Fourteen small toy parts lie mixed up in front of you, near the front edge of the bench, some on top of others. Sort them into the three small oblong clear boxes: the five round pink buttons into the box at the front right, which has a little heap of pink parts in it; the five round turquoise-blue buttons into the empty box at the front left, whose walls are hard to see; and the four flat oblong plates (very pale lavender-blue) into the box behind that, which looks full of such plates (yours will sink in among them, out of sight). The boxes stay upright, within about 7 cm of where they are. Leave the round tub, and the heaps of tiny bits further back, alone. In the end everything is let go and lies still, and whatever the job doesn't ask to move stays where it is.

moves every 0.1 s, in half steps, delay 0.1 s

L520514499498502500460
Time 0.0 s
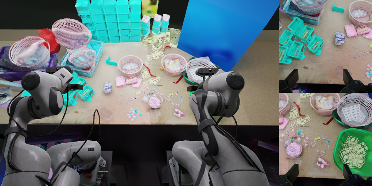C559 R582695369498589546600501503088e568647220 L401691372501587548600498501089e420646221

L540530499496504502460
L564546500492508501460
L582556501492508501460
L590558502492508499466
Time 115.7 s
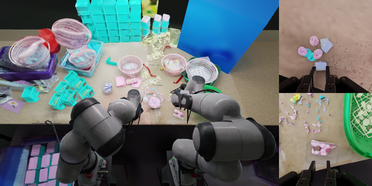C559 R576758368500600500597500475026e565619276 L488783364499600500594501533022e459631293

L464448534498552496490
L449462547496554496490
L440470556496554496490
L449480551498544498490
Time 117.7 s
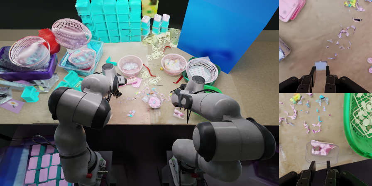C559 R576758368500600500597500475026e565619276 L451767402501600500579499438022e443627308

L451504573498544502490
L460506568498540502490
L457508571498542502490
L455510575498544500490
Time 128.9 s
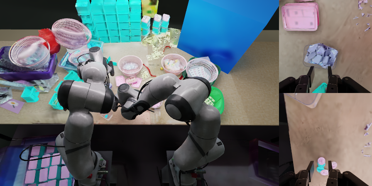C559 R474779369499600500507500600032e545633321 L428758429500600499520499402030e444636324

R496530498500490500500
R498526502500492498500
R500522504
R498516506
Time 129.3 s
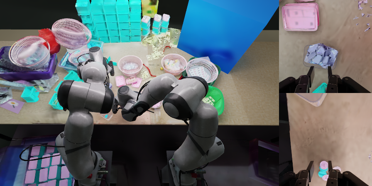C559 R474783368499600499502501600032e544635324 L428758429500600499520499402030e444636324

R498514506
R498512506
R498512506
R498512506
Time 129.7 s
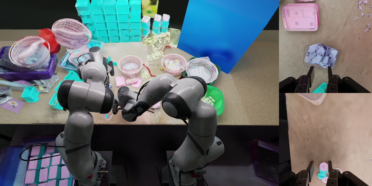C559 R474785368500600499501501600032e543636325 L428758429500600499520499402030e444636324

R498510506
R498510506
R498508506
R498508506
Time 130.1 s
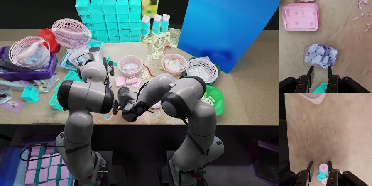C559 R474786368500600499501501600032e543637325 L428758429500600499520499402030e444636324

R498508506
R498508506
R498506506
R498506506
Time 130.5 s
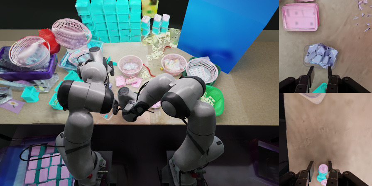C559 R474787368500600499501501600032e543637326 L428758429500600499520499402030e444636324

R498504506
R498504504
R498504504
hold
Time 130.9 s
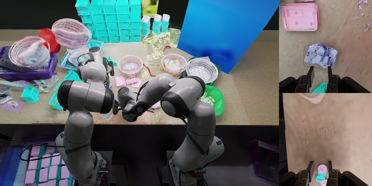C559 R474787369500600500500500600032e542637326 L428758429500600499520499402030e444636324

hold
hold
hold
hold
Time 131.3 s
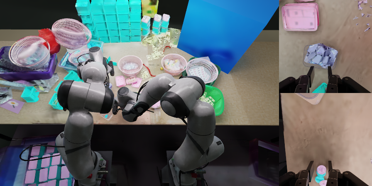C559 R473787369500600500501500600032e542637326 L428758429500600499520499402030e444636324

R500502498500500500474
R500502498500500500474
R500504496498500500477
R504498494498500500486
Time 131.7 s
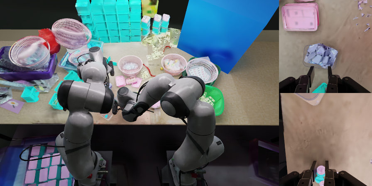C559 R473787369500600501501499600019e542637326 L428758429500600499520499402030e444636324

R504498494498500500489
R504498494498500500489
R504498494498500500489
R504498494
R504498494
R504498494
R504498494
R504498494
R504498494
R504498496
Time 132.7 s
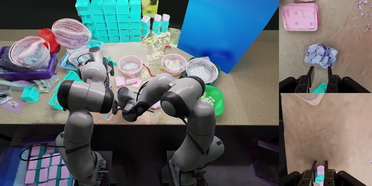C559 R473787369500600500501500600018e542637326 L428758429500600499520499402030e444636324

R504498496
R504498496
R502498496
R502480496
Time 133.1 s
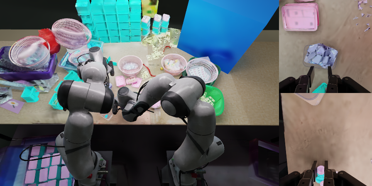C559 R473787369500600500502500600018e543637326 L428758429500600499520499402030e444636324

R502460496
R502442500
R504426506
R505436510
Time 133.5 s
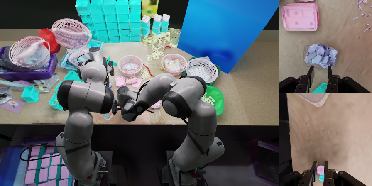C559 R473786367500600497501503600018e543637326 L428758429500600499520499402030e444636324

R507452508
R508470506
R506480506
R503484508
